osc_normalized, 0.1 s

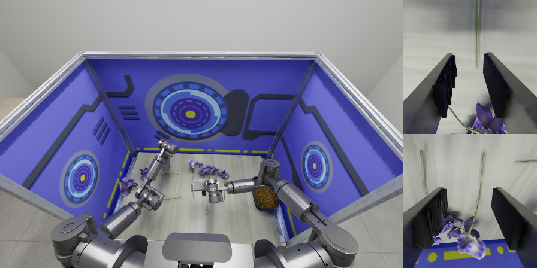R 431 19 158, 28 22 -93, -20 96 17, 41. L 604 272 138, -1 0 -100, 100 6 -1, 24. Camera -90 -21 1312, 67 3 -75, 3 -100 -2

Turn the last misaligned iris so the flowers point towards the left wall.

done
